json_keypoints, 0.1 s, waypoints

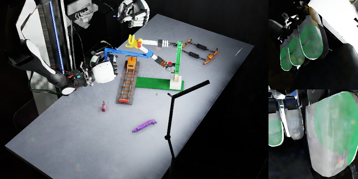R 255 4 158, -38 81 44, -89 -45 6, 12, tips 34 90 71, 35 53 75, 22 75 8, 38 73 -4, 53 71 -16. L 331 42 363, 1 -91 42, 94 -13 -30, 12, tips 28 -92 77, 26 -53 78, 19 -74 16, 36 -73 4, 52 -73 -7. Camera 999 -866 1044, -40 59 -70, 83 56 0
{"right": {"points": [301.1, -93.6, 105.1, 269.4, 11.1, 156.9, 241.0, -3.2, 158.7], "thumb": [34.0, 90.4, 70.6], "index": [34.6, 53.4, 74.7], "middle": [21.7, 75.0, 8.3], "ring": [38.1, 72.6, -4.4], "little": [53.3, 70.8, -16.1]}, "left": {"points": [330.8, 151.4, 312.9, 346.6, 40.2, 358.0, 316.3, 44.5, 367.8], "thumb": [27.6, -92.3, 76.9], "index": [26.1, -53.1, 78.1], "middle": [19.1, -73.8, 16.0], "ring": [35.5, -73.3, 4.2], "little": [51.8, -73.2, -7.4]}}

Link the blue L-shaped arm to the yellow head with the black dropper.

{"right": {"points": [300.2, -93.5, 104.7, 263.2, 8.4, 157.1, 245.3, -0.5, 158.0], "thumb": [34.1, 90.6, 70.6], "index": [34.6, 53.3, 74.8]}, "left": {"points": [338.3, 152.7, 318.0, 341.2, 39.0, 357.8, 321.2, 42.3, 363.1], "thumb": [27.6, -92.5, 77.0], "index": [26.1, -53.0, 78.1]}}
